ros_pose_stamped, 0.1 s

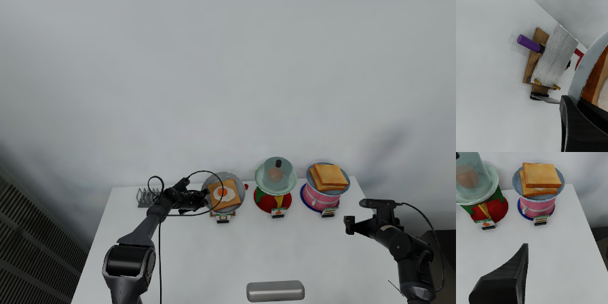R 261 -364 262, 70 -9 -70, -12 -99 1, 95. L 442 149 134, 42 -46 -78, 22 -78 58, 5. Camera -101 59 959, 70 -2 -71, -5 -100 -2
right_pose: {position: {x: 0.2611, y: -0.3636, z: 0.2623}, orientation: {x: 0.921, y: -0.052, z: 0.384, w: 0.028}}
right_gripper: {position: 0.0955}
left_pose: {position: {x: 0.4417, y: 0.1486, z: 0.1338}, orientation: {x: 0.927, y: 0.171, z: 0.175, w: 0.283}}
left_gripper: {position: 0.0055}

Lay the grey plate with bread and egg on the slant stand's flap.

right_pose: {position: {x: 0.2610, y: -0.3638, z: 0.2624}, orientation: {x: 0.922, y: -0.052, z: 0.384, w: 0.028}}
right_gripper: {position: 0.0960}
left_pose: {position: {x: 0.4693, y: 0.1525, z: 0.1160}, orientation: {x: 0.919, y: 0.186, z: 0.198, w: 0.284}}
left_gripper: {position: 0.0000}
